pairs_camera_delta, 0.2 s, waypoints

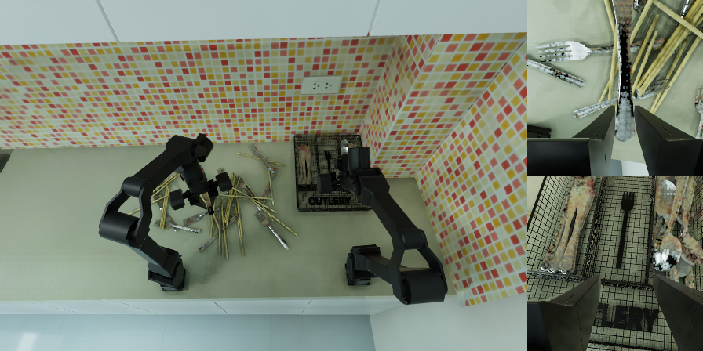R 256 13 928, -5 -7 100, 99 -10 4, 45. L -177 96 886, 16 70 69, 93 -35 14, 14. Camera 896, -3 -53 -84

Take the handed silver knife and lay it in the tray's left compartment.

R: position x=-56 y=+10 z=-15 rotation rx=-3.0 ry=-5.7 rz=-12.1 | L: position x=+18 y=-22 z=+11 rotation rx=+5.4 ry=+14.8 rz=+20.2 grip=-14
